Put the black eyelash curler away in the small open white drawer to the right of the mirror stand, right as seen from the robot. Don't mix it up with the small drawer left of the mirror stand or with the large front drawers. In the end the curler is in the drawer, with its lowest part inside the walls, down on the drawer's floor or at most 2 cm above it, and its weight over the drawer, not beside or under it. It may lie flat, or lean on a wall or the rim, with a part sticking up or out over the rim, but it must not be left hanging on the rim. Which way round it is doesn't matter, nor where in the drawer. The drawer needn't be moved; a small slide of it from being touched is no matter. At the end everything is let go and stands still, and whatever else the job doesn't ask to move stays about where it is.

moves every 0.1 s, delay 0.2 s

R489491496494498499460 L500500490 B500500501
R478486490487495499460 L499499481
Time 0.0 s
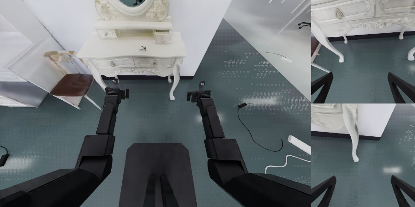C561 R578631348508555583599487499100e584607232 L439628352488552584599516504099e436607232

R469472492489492498460 L499499471
R468466495490492498476 L499499467
R474471498494494499492 L497495475
R473474497493495500500 L496493474
R470478491488494499500 L496493469
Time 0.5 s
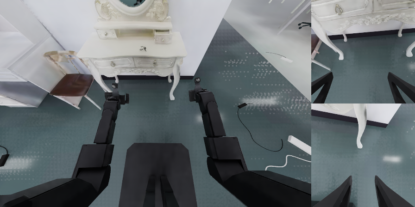C561 R568624343504573568598485511040e583607236 L441630340489553584599516503099e436607223

R471475497493493500500 L496496469
R472474498494494500500 L495497468
R473478492489494499500 L495493467
R471477494491493500500 L495494466
R471475496492494500500 L496496465
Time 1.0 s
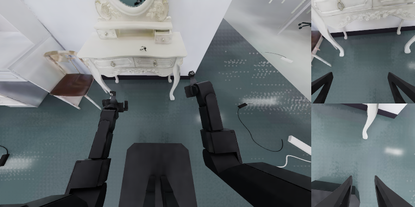C561 R558616338502587549597486522040e586601248 L441629326489553584599516503099e436605208

R472477493489494500500 L496493466
R493483488488491488500e605383600 L496494467
R493487481483492488500e558383591 L496495466
R481486478482490490500e517400576 L496494465
R483483487489491492500 L496495469
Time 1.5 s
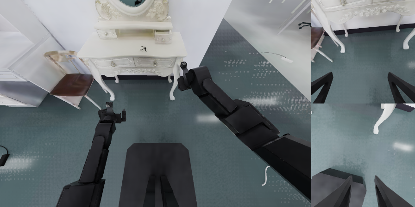C561 R544606336494595532595496531040e605576276 L441630309489553584599516503099e436601192

R482481493492493495500 L497496474
R479490487488494498500e485462527 L497494479
R479488492492493497500 L497494480
R485485498495496499500 L496496483
R489494495493497499500e488478513 L497496487
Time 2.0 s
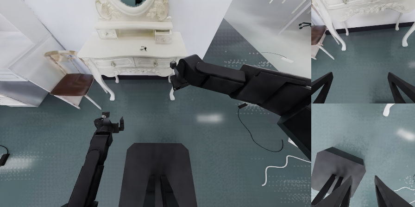C561 R534597331498599513590496543040e606547297 L440629296489553584599516503099e436595180

R492497496494498498500e489479512 L497495490
R494494501497499497500 L497495491
R494496499497499498500 L497496492
R494499497496499499500 L497496493
R494498497496499499500e492480508 L497496493
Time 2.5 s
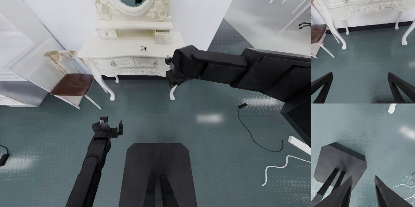C561 R530593329499600505588498547040e601537303 L440629292489553584599516503099e436592175

R494496499496499499500e491475509 L497496493
R498494503 L497496494
L497497497
R500504499e497496502 L498496499
R500504498e497497502 L498496499
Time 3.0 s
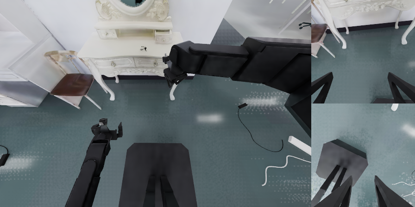C561 R528591329499600501588500548040e599531305 L440629289489553584599516503099e436591173

L498496499
R499499502 L498496499
R499499502 L499497499
R499499501
hold
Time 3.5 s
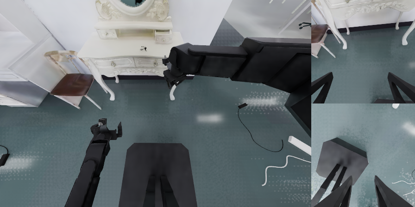C561 R528592328500600500588500548040e598531306 L439628289488552584599516504099e436591173

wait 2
B505502500
B509504500
B514505500
B518507500
B519507500
B519507500
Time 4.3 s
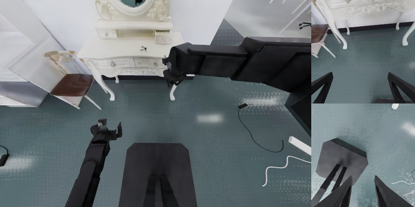C560 R523591330500600500588500547040e593530307 L434628292489552585599516503099e430590175

B519507500
B519507500
B519507500
B519508500
B519508500
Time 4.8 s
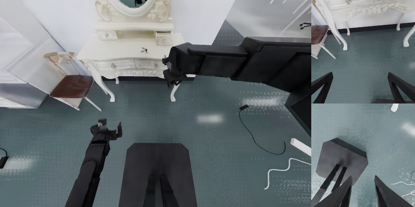C560 R518592327500600500588500548040e589530304 L430628288488552584599516504099e427590171

B519508500
B519507500
B519507500
B519507500
B519507500
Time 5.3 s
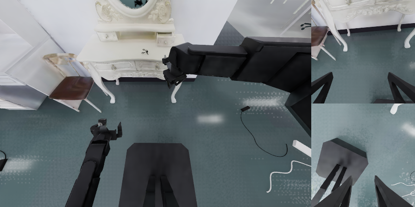C560 R521594330500600500587500549040e592532308 L433630290487552584599516505099e432592173

B519508500
B519508500
B519508500
B519507500
B519507500
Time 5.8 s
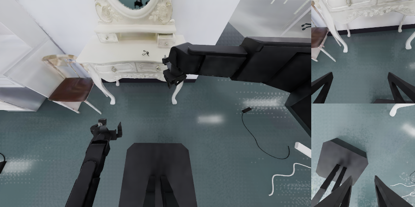C560 R523592328500600500588500548040e593531305 L434628290488552585599516503099e431591173

B519507500
B519507500
B519508500
B520508500
B520508500
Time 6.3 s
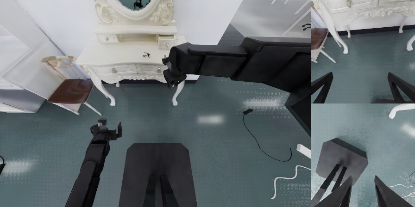C560 R521592328500600500587500548040e592531306 L433628289488552584599516504099e430591172

B520507500
B519507500
B519507500
B519507500
B519508500
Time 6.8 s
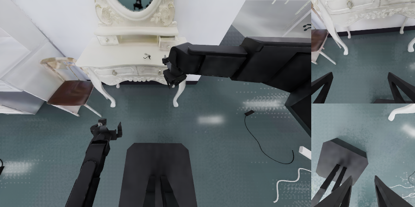C560 R525591330500600500588500548040e595529307 L436627292488552585599516504099e433589175

B519508500
B519508500
B519507500
B519507500
B519507500
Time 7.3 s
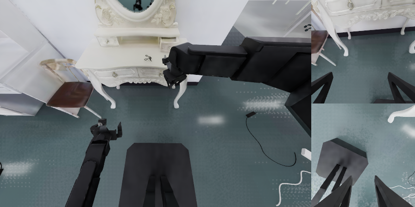C560 R524596333500600500588500548040e595534310 L436632293488552584599516504099e434594177

B519507500
B519507500
B519508500
B519508500
B519508500
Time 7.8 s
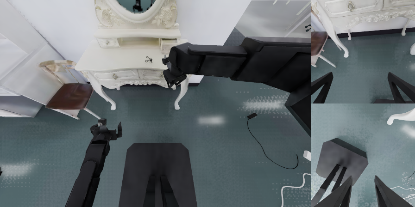C560 R521592331500600500588500547040e591530308 L432628293489552585599516503099e428590176

B519507500
B519507500
B519507500
B519507500
B519508500
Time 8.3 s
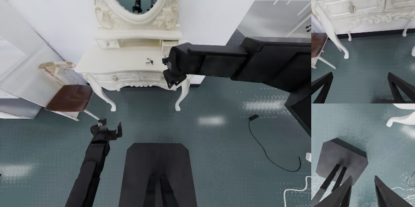C561 R523588331500600500588500548040e593527309 L434624292488552584599516504099e431587176

B519508501
B519508501
B519507500
B519507500
B519507500
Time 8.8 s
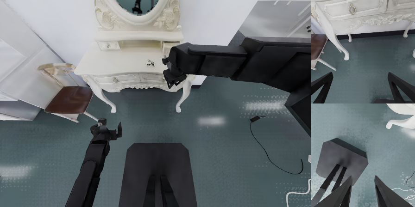C561 R521592327500600500588500547040e591531304 L432629289489552585599516503099e428591172

B519507500
B519507500
B519508500
B519508500
B519508500
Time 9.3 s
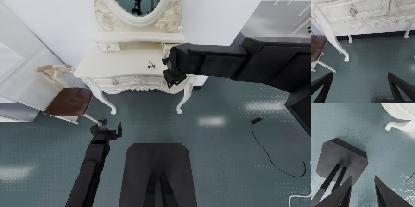C560 R525586330500600500588500547040e595525306 L436622291489552585599516503099e432585175

B520507500
B520507500
B520507500
B519507500
B519508500
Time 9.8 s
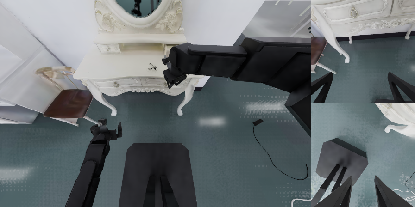C560 R521594335500600500588500548040e591533312 L432630296488552585599516503099e428593179

B519508500
B519508500
B519507500
B519507500
B519507500
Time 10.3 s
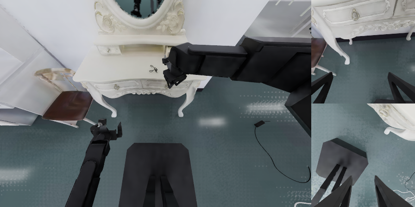C561 R523593331500600500587500548040e594532308 L435629291488552584599516504099e432591174

B519507500
B519507500
B519508500
B519508500
B519508500
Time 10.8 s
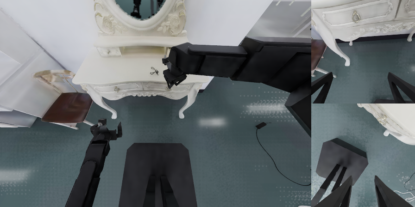C560 R524591331500600500588500547040e594529308 L435627292489552585599516503099e432589176

B519507500
B519507500
B519507500
B519507500
B519508500
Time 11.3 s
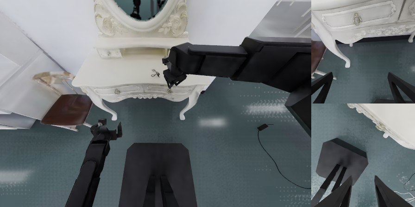C560 R522591331500600500587500549040e592530309 L433627292487552584599516505099e431590175

B519508500
B519508500
B519507500
B519507500
B519507500
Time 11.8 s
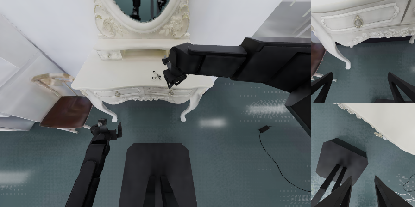C561 R525592324500600500588500548040e595530302 L437628286488552584599516504099e433590169

B519507500
B519507500
B519507500
B519508500
B519508500
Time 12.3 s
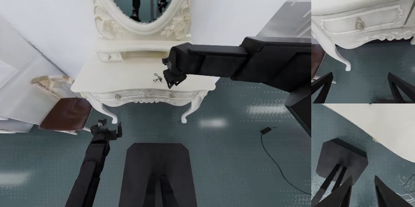C561 R523589329500600500588500548040e593528306 L434625290488552584599516504099e431588173

B519508500
B520507500
B520507500
B519507500
B519507500
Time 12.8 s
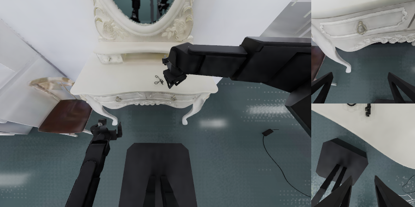C560 R522592331500600500588500548040e592530308 L433628292488552584599516504099e430590175

B519508500
B519508500
B519508500
B519507500
B519507500
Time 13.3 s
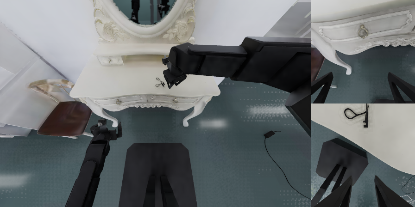C560 R523592330500600500588500548040e594531307 L435628290488552584599516504099e432590174

B519507500
B519507500
B519507500
B519508500
B519508500
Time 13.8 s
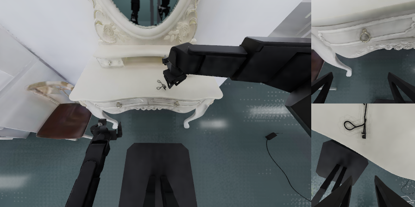C561 R523592328500600500587500548040e594531306 L435628289488552584599516504099e433591172

B519508500
B519507500
B519507500
B519507500
B519507500
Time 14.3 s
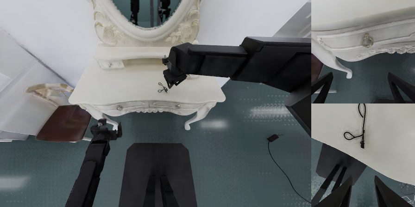C560 R521592328500600500588500547040e591530305 L432628290489552585599516503099e429590173

B520507500
B520508500
B519508500
B519508500
B519507500
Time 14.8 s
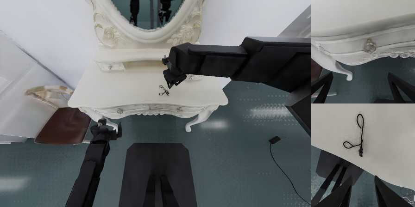C560 R525589328500600500588500548040e595527305 L436625290489552585599516503099e433587173

B514505500
B510504500
B506503500
hold
hold
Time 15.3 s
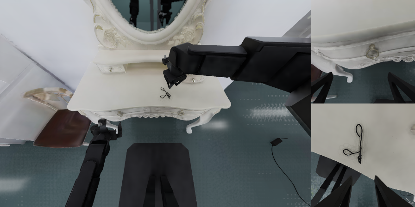C561 R521591329500600500588500548040e592530306 L433627291488552585599516504099e429590174

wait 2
R499512498
R497525495500499500500
R497533492
R497536491498499499500e490508503
R497526495e490498504
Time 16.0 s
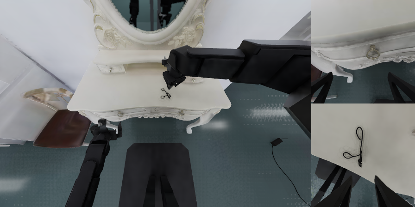C561 R521597328499600501588500548040e591532306 L433627290488552585599516504099e429590174

R501518499
R499512505
R499513502
R500510501
R500511499e495498502
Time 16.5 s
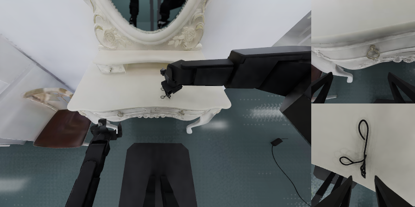C561 R520607327499600500587501549040e588535307 L433627290488552585599516504099e429590174

R500511501e494497503
R501510500
R499506505
R499507503
R500508502
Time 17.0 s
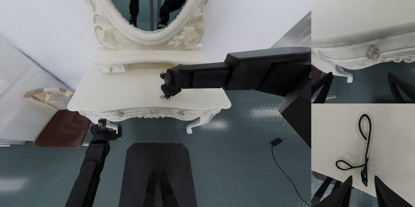C561 R520611326499600499587501549040e587536307 L433627290488552585599516504099e429590174

R500505502
R500504501
R500504500
R500503500
R500502500
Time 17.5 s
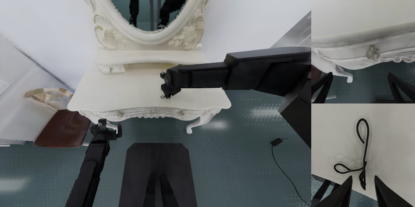C561 R520612327500600500587500549040e587536307 L433627290488552585599516504099e429590174

hold
hold
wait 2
R500500500500499500460
R500500500500499500460
R500500500500500500476
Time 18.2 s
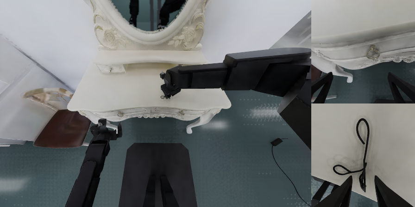C561 R520613326500600500587500549015e587536307 L433627290488552585599516504099e429590174

R500500501501500500494
R500500500500500500492
R500500499500500500491
R500500500500500500490
R500500499500500500490
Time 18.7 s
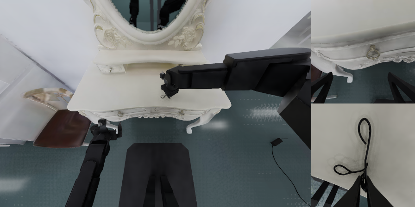C561 R520613327500600501587500549010e587535307 L433627290488552585599516504099e429590174

R500488499501496499490
R500476499501491499490
R499467500503485499490
R499459504506483499490
R504463504506483498490
R506467503505482498490
R512471508505483498490e510461497
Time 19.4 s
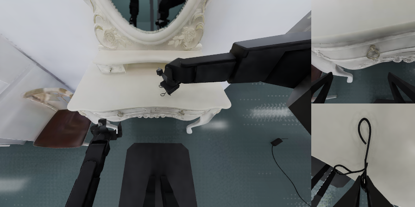C561 R519601326502600504573496569010e588525308 L433627290488552585599516504099e429590174

R517473514505485499490e512460495
R525479520504488498500
R529486525503490498500
R530491528504493498500
R530489532505494498500
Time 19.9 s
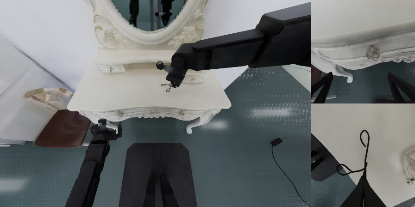C561 R526592331503600509548491587000e593511306 L433627290488552585599516504099e429590174

R530488531504492498500
R530489532504493498500
R532489533505494499493
R533489533505493499491
R533489531504494498490
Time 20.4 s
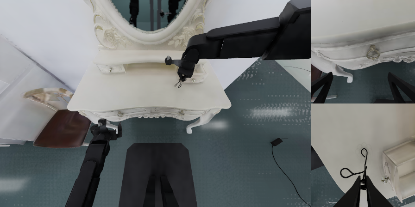C561 R539589344502599515528485595010e599506302 L433627290488552585599516504099e429590174

R532488532504494498490
R532488532505492498490
R533488532505493498490
R532488530504495498490
R531487530505497498491
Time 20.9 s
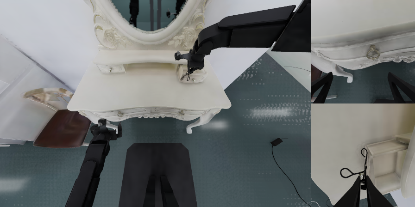C561 R549587354500598518509482598010e600504301 L433627290488552585599516504099e429590174

R527486527505498499491
R523488523504498499491
R518489518503499499491
R515489516503500499491
R512489514504499499491e502499498
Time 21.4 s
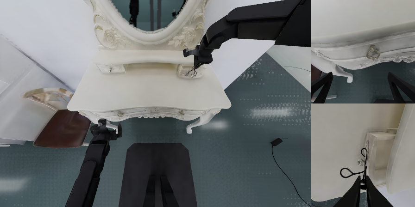C561 R560585363500598520499480598010e601503301 L433627290488552585599516504099e429590174

R510489514504499499491e502499499
R506490512503499501491
R507491512
R506491511502499501491
R505491511
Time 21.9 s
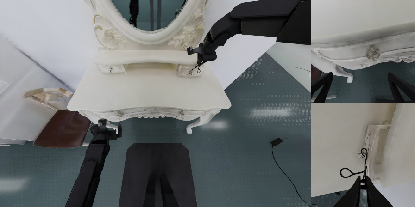C561 R564584366500598522495478597010e601503301 L433627290488552585599516504099e429590174

R503492509
R502492507
R501493506
R501493506
R501493506
